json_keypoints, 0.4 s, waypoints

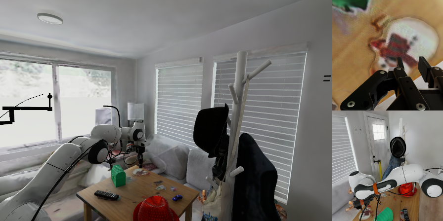R 716 236 53, 1 -1 -100, 55 83 0, 30. Camera -38 -744 647, 72 69 -12, 69 -72 3
{"arm": {"points": [714.5, 237.2, 173.1, 701.8, 215.4, 53.1, 729.2, 256.8, 53.0]}}

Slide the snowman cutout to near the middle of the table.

{"arm": {"points": [722.1, 246.8, 159.7, 708.3, 224.9, 39.9, 734.7, 267.1, 39.5]}}
